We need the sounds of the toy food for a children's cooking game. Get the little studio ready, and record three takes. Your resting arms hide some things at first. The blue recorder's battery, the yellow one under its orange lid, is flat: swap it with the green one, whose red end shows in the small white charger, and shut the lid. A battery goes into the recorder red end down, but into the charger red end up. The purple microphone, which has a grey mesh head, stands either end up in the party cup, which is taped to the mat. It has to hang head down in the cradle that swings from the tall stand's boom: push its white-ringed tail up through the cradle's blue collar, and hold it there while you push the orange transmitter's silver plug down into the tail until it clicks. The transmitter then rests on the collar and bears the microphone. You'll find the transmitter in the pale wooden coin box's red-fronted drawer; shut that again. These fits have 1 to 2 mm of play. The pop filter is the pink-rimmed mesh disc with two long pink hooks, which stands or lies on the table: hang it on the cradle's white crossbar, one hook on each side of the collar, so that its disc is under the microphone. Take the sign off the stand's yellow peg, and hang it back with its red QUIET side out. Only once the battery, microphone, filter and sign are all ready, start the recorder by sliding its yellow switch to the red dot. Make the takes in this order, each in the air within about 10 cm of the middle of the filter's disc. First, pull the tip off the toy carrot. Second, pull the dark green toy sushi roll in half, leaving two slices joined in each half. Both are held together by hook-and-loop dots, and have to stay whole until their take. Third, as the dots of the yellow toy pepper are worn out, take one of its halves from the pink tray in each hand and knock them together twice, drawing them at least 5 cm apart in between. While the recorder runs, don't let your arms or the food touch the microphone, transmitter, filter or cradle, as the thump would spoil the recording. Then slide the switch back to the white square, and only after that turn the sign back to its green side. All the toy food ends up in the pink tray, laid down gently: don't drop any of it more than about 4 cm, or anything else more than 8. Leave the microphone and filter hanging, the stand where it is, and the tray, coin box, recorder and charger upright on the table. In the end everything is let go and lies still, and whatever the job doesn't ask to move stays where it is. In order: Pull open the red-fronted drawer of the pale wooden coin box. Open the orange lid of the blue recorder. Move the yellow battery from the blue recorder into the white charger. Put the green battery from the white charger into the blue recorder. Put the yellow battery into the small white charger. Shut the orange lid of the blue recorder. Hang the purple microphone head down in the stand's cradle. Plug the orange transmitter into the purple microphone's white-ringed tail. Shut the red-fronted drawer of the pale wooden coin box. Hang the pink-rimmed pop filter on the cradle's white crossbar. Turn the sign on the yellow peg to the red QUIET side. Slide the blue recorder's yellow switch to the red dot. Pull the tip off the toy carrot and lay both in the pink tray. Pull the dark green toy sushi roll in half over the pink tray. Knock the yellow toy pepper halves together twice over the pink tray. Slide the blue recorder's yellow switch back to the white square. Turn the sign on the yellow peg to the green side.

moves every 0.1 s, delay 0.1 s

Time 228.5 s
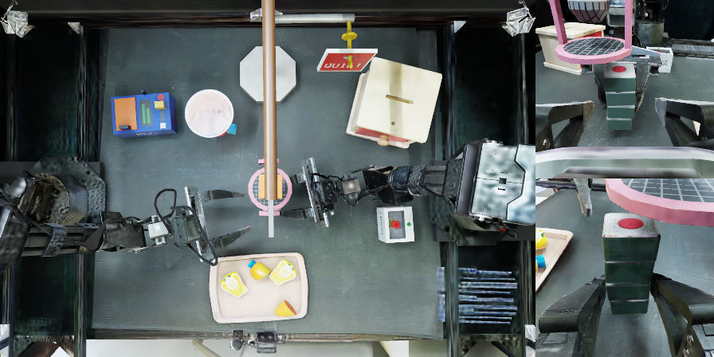C587 R499702244404518481480497598037 L490690242596520520479501598059

R495492498 L509505504
R496492497 L508505506
R496492497 L507505506
R496492497 L506504505
